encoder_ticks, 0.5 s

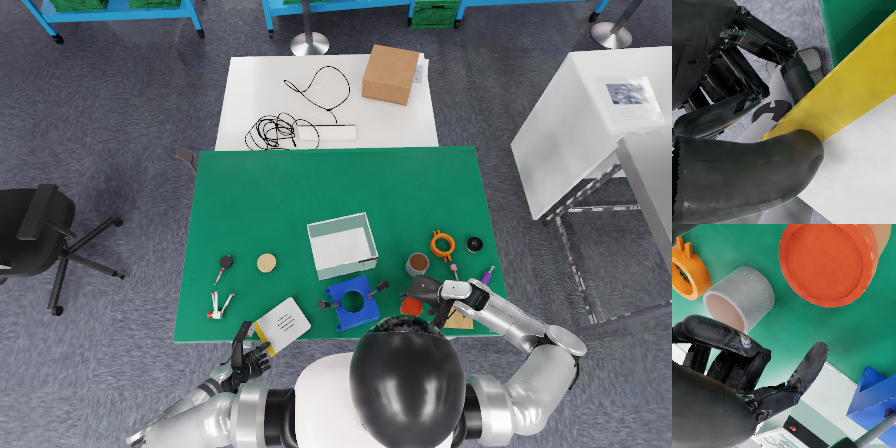R joints -33 -48 61 -104 48 27 -17, 287 -197 110, -4 5 -100, 54 84 2, 90, tips 36 97 143, 48 172 148, 30 99 79, 7 105 80, -18 110 73. L joints 18 49 -39 -96 67 13 13, 194 302 8, 33 -93 -16, 6 -15 99, 3, tips 70 -132 78, 87 -114 128, 48 -91 76, 27 -99 79, 11 -103 74. Camera 51 53 1287, 42 0 -91, -4 -100 -2
1667,1503,2745,867,2595,2356,1849,90,36,97,143,48,172,148,30,99,79,7,105,80,-18,110,73,2257,2602,1608,957,2813,2198,2198,3,70,-132,78,87,-114,128,48,-91,76,27,-99,79,11,-103,74

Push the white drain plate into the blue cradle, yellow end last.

1667,1503,2745,867,2595,2356,1849,94,36,97,142,48,172,148,30,99,79,7,105,80,-18,110,73,2178,2665,1584,801,2766,2231,2365,0,70,-132,78,87,-114,128,48,-91,76,27,-99,79,11,-103,74
